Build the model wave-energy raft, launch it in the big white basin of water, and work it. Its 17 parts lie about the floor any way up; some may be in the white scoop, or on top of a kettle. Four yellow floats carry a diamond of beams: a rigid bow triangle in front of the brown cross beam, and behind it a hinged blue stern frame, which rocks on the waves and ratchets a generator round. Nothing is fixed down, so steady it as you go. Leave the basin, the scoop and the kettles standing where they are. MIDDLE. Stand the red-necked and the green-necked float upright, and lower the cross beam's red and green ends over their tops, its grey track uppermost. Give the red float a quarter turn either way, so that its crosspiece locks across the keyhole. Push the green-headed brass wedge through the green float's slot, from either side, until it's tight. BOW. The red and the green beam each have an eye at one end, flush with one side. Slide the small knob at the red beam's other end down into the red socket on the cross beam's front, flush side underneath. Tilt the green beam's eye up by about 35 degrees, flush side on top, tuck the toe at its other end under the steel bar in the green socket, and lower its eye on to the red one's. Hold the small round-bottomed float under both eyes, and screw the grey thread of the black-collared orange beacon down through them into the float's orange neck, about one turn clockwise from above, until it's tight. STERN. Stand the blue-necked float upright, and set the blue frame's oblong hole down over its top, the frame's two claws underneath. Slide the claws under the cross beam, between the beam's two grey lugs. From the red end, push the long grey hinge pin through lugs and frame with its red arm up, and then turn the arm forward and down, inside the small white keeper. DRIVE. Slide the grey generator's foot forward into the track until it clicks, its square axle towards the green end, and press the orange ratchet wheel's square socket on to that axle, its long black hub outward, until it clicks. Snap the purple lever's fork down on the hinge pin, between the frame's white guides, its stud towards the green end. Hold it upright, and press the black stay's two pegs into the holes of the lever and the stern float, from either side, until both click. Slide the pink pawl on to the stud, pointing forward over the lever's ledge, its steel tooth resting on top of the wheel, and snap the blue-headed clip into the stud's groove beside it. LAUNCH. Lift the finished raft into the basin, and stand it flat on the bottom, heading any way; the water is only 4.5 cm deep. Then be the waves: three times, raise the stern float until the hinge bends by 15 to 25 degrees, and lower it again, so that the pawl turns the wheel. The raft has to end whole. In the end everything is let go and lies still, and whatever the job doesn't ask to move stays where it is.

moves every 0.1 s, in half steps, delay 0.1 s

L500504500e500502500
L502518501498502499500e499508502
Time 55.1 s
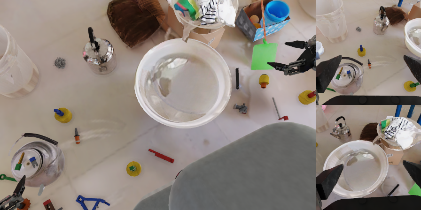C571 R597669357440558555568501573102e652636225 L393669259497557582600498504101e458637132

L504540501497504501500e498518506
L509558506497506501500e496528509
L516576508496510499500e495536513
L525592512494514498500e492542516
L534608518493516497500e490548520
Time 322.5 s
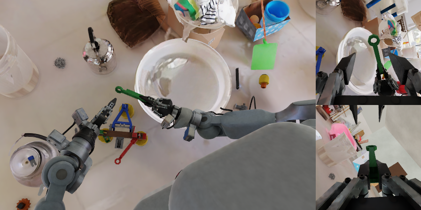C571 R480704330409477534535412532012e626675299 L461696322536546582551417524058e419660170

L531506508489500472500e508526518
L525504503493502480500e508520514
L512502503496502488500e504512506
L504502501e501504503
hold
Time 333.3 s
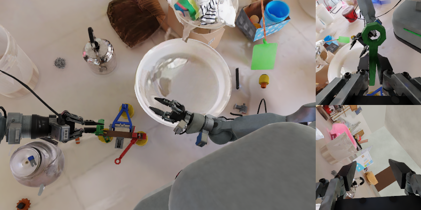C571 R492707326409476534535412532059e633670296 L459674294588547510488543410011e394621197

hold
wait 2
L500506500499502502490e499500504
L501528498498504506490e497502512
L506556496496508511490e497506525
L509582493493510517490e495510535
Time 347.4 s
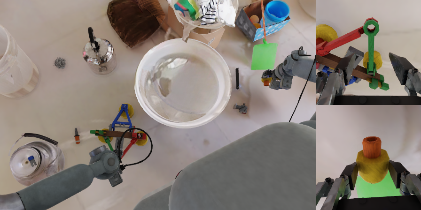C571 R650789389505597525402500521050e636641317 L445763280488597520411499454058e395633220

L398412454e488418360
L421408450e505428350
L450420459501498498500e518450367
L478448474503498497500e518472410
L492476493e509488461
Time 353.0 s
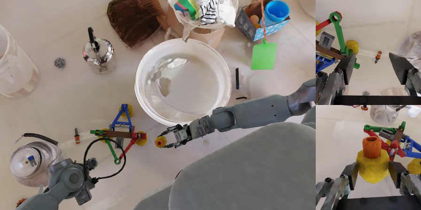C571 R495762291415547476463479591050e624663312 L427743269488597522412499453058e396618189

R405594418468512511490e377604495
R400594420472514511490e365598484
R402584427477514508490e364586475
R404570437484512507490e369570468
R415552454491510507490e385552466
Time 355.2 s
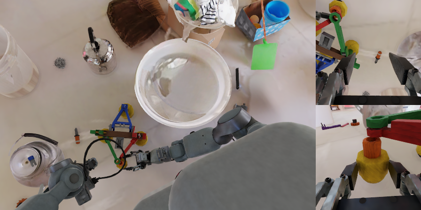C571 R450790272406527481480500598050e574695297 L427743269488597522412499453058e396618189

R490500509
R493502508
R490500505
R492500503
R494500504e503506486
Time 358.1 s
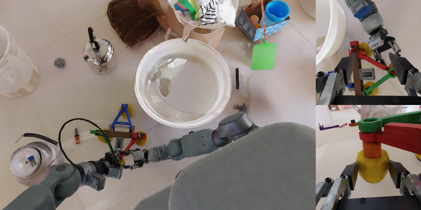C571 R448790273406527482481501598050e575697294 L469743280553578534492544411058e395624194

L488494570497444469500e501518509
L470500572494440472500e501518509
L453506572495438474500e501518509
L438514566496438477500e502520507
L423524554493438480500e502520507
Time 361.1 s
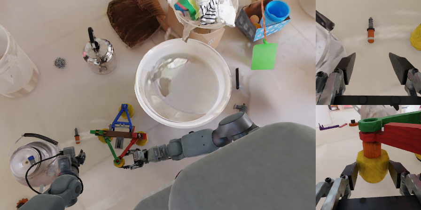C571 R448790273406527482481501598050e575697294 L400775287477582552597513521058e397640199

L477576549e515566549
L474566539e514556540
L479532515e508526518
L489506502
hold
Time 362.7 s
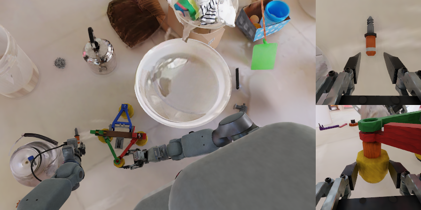C571 R448790273406527482481501598050e575697294 L396794299478582553597513520039e401655211

L489520513
L491522512
L491520512
L492518510
L493512506
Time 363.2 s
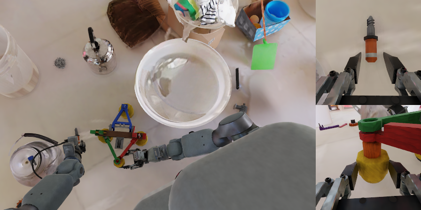C571 R448790273406527482481501598050e575697294 L394799302478582553597513520038e403659215

L497504503500500500462
L497500501500500500462
L499500502500500500473
L498500499500500500481
L500500500500500500481
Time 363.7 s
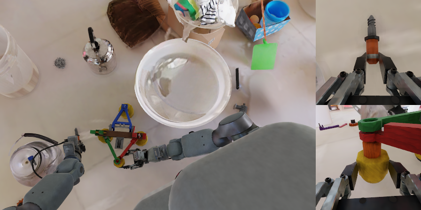C571 R448790273406527482481501598050e575697294 L393800303478582553597513520020e404659215

L500500500500500500481
L500488500
L500476500
L499468502
L501466503
L503468503
L501470503
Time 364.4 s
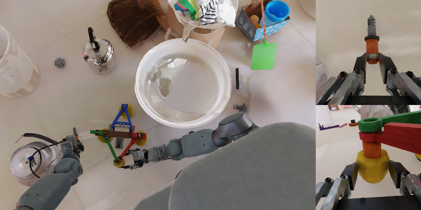C571 R448790273406527482481501598050e575697294 L393793303477582552597513521020e402656213

L503482503
L501492503
hold
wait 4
L504492501500502500490e498496495
L514472508503512499490e492482486
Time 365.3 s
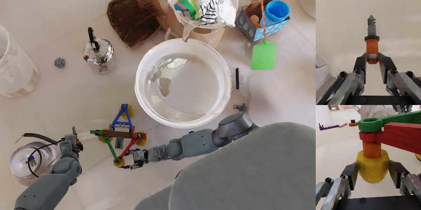C571 R448790273406527482481501598050e575697294 L393791303478582553597513520020e400653211

L531442514503524497490e485462473
L544412515503534497490e480444458
L557386514504544500490e481430443
L568368503504550501490e485422434
L573358488500552504490e491416425
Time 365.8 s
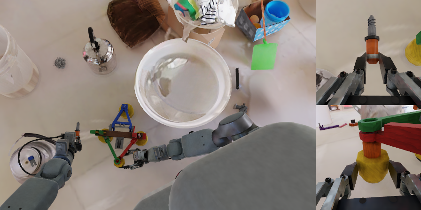C571 R448790273406527482481501598050e575697294 L402772305494581558599514491020e397641201

L574354475500552511490e501414421
L571356466499550514490e511416418
L566366453497546518490e519422417
L554378450496540520490e526430422
L546396449496534522490e530440430
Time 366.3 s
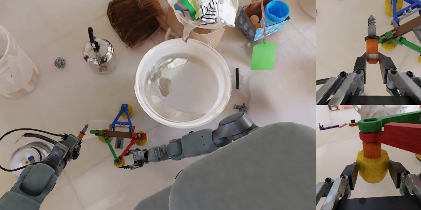C571 R448790273406527482481501598050e575697294 L418735293507584553580527447020e399619180

L534414457496526520490e530452441
L526438465496518516490e524466456
L516462481498510510490e517480474
L511484494e506492490
L504496500
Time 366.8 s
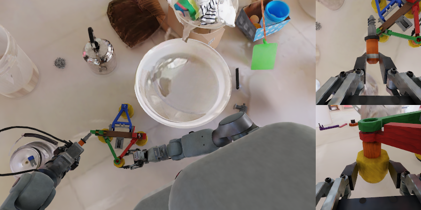C571 R448790273406527482481501598050e575697294 L423722286504586550568535435020e404611170

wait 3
L501502498e500500500
L498504499499502502490e499500502
L496506500500506504490e499502504
L493510502501508509490e495502507
L489512502500508511490e494504509
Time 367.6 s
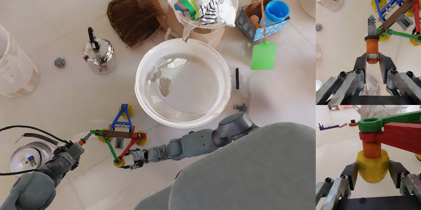C571 R448790273406527482481501598050e575697294 L422722286503586550565537434020e404611170

L488514504499510513490e494504510
L485514505500514515490e493506512
L485516505500516517490e493506512
L484518507502518518490e492508514
L486520509501520520490e492510514
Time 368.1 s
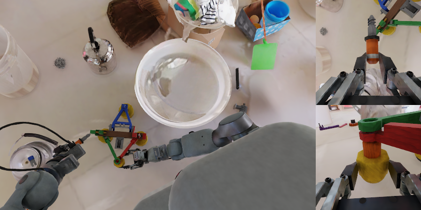C571 R448790273406527482481501598050e575697294 L418725287496586551551546427020e403612173

L487520510503520520490e492512516
L489520513502522522490e492514516
L490520513503524525490e492516516
L493520517504524523490e492518514
L495520517504526523490e494520515
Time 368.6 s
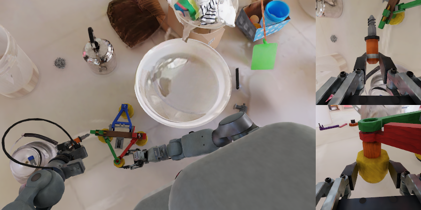C571 R448790273406527482481501598050e575697294 L414729292488582556520557420020e401616177

L500520517505528526490e495522513
L504520517505528526490e496526511
L508520518505528526490e497530507
L511520517508528524490e500532506
L516522515508528524490e501532503
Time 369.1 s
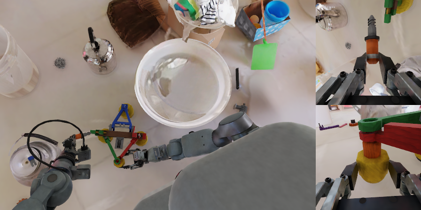C571 R448790273406527482481501598050e575697294 L415732298484574565484563424020e400622179

L519522512506528524490e504532501
L523520511508528524490e504534500
L525518508507528526490e506532496
L528520505508528524490e509534493
L529518503508528524490e511532489
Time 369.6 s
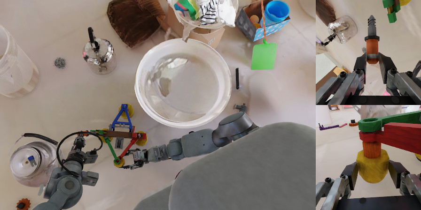C571 R448790273406527482481501598050e575697294 L420735302486565575450560438020e401630179

L531520497508528524490e511532487
L533520493506526524490e515530484
L535520488506524524490e515530482
L534520483506524524490e517528479
L534520479506524524490e520524478
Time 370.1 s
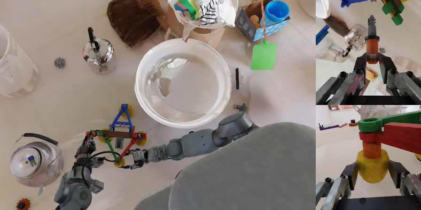C571 R448790273406527482481501598050e575697294 L428737302490557582425550457020e404637176

L533522476506524524490e520522476
L534522473504522523490e521520474
L534522468502520522490e522518472
L533522466502520522490e522514472
L530524462503520520490e522512472
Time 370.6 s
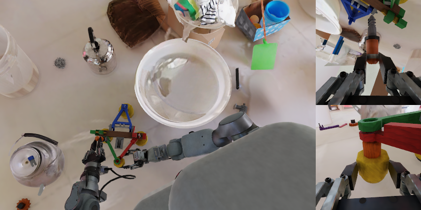C571 R448790273406527482481501598050e575697294 L439741296497549587407531479020e410642169

L529524460501518520490e524510471
L527524459501518520490e524506471
L526522461499516519490e522504472
L522522459497514518490e521502474
L522520459498514516490e520500476
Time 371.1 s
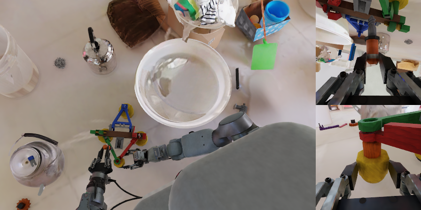C571 R448790273406527482481501598050e575697294 L446745288503548588401513496020e415644163

L518520460499514514490e520500478
L517520462499512513490e517500479
L515518467499510513490e515500482
L514516469498508510490e513498484
L508514473497506507490e511496487
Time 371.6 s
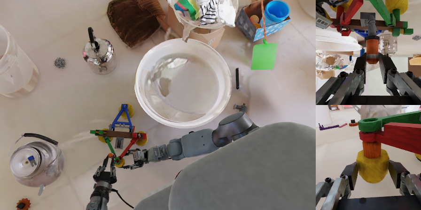C571 R448790273406527482481501598050e575697294 L451748280507548587400502507020e419644158

L507512477497506507490e509496488
L505510483498504506490e507498492
L503508488e504500495
L500506494e503500497
L499504497
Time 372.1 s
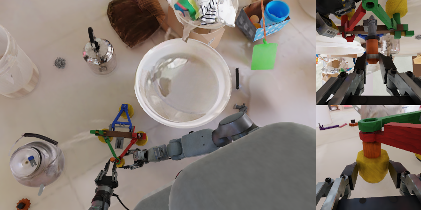C571 R448790273406527482481501598050e575697294 L453750276508549587401498510020e420644156

hold
L499504497
L501504498
L501502498
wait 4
R500498500502500501490 L500504500
R503494499 L502508501
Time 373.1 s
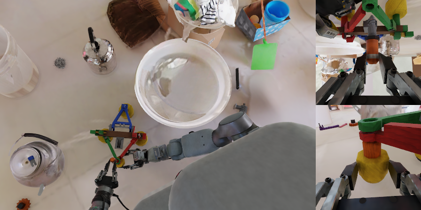C571 R448790273406527482481500598050e575697294 L453750276508550587401498510020e421644156

R503492499 L502510501498502499490
R501492498 L504510501
R500490500e517502494 L502510501
R500492500e517504489 L502508501
R499494502 Le493500508
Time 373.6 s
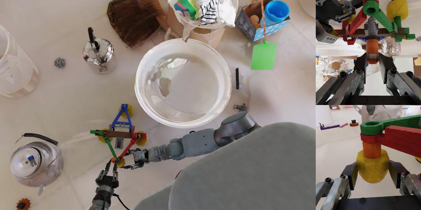C571 R449788273406527481481500598050e577696294 L453752276509550586401498511020e421645156

R498496499 Le490498509
hold
hold
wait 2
L499506504500500500507
L498512506
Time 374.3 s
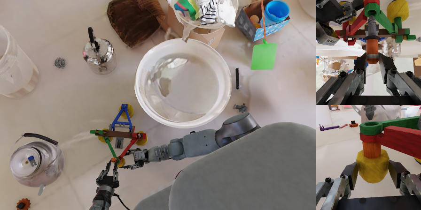C571 R449788273405527482481500598050e578697293 L453753277509550586401498511020e421646157

L500516506
L500516504
L504512501
L507510498
L504510495
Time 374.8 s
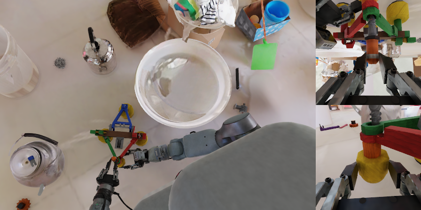C571 R449788273405527482481500598050e578697293 L453756278509550586401498511020e422649157

L501512496e492504510
L501508498e491502512
L500506500
L500504500
L499504502
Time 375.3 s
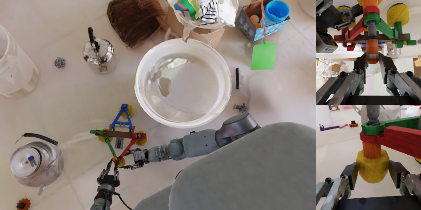C571 R449788273405527482481500598050e578697293 L453757277509550586401498511020e421649158

L503506499
L502506494
L502506494
L504506495
L506508496e494504509
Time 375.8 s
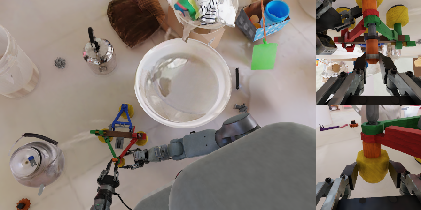C571 R449788273406527482481500598050e578697293 L453758277509550586401498511020e422650158

L504510495e494504509
L502512494
L500514494
R496498499 L500516496
R496496499 L500514494
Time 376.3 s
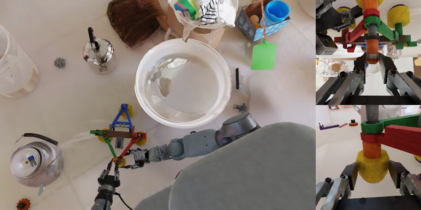C571 R449789274406528482481500598050e578697293 L453759277509549587401498511020e421651159

R497494497 L498512493
R495494496 L499512491
R495494496 L499512491
R497494497 L499512491
R497496497 L499512491
R497496497 L499512491
R496496499 L499512491
L500512489
L500512489
L500512489
L500512489
L500514489
L498506493505500498500
L497498497511500494500
L498506495506500496500
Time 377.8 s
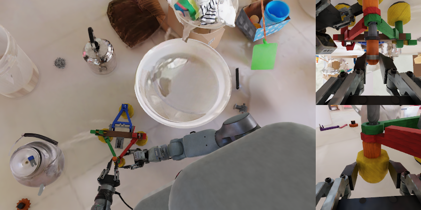C571 R448787273405527482481500598050e578697293 L453758278510544589401500511020e422652159

R504506501 L499512497
R504506501 L502514494
R504506501 L506514490
R504504501 L505516487
R504504501 L502516484
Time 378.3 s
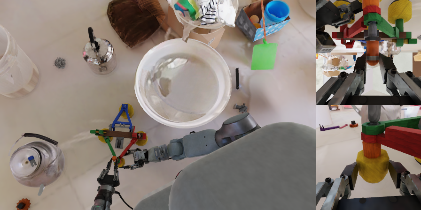C571 R448788273405527482481500598050e578697293 L453758278510542590401500511020e423654159

L499518487
L497518490
L499520491
L502520490
L502518490
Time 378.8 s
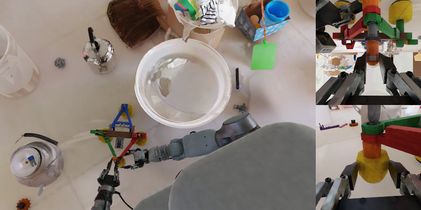C571 R449788273406528482481500598050e578697293 L453759279510542590401501511020e424655159

L501516487
L501516487
L501516487
L501516487
L501516487
L501516487
L501516487
L499516487
L499516487
L501516487
L499516487
L499516487
L500506489508502501500
L502494490523504501500
R500504500 L501506492516502502500
R502508501 L499516497
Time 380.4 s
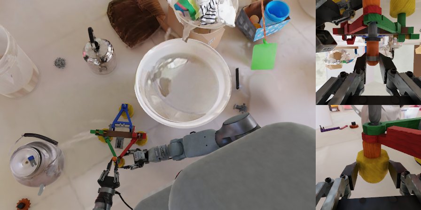C571 R448787273405526482481500598050e578697293 L453758278512533594401499512020e427657158

R502506501 L500512500
L504510495
L501510492e517506489
L498512489e518504488
L497514492
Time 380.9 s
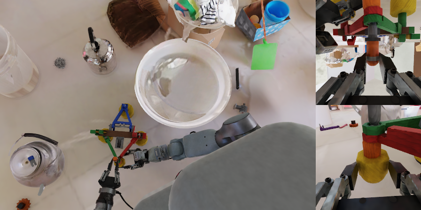C571 R449788273405527482481500598050e578697293 L454759278511531594401498512020e429660157

L495514496
R501504503 L500508504
R503504503 L502506505
R502504501 L504506501
L501506496e516506491
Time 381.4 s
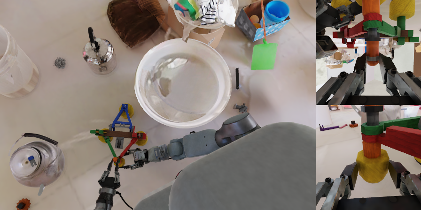C571 R448788273405527482481500598050e578697293 L453761278511532594401498512020e431661157

L501506496e514504491
L501504496
L501504496
L501504496
L501504496
L501504496
L501504498
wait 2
L501502498498500499514
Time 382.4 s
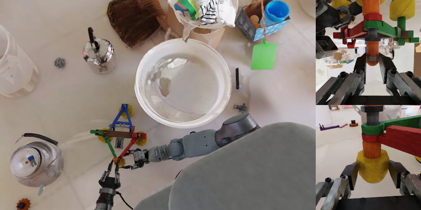C571 R449788273406527482481500598050e578697293 L453761277511532594401498512020e433661156

L501502498498500499511
L499496502503500499508
L501494503
hold
hold
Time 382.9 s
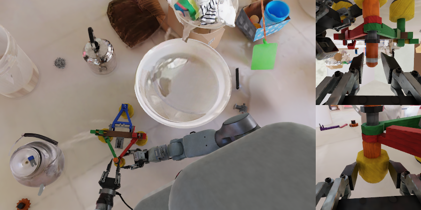C571 R449788273406527482481500598050e578697293 L453762277511533594401498513030e432661156

hold
L498496493500500500508
L499494487500500500508
L497494481500500500505
L497492481
L496494483
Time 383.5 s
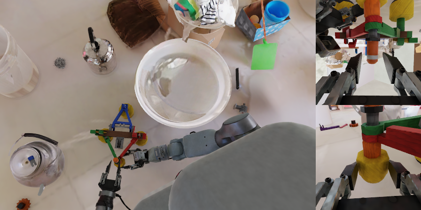C571 R449788273406527482481500598050e578697293 L453760274511532594401499512036e432660155

L497496486e510492487
L496496488e515494484
L498496489
L498496489
L500494489
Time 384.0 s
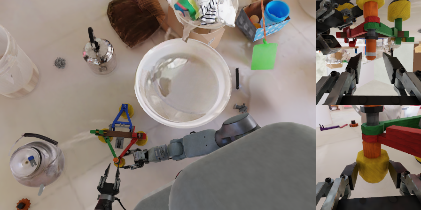C571 R449788273405527482481500598050e578697293 L453760271511532594401499512036e434658153

L498496489
L499496491e513496488
L499496491500502500523e517496485
L497498490500500500523
L495498490499500502516
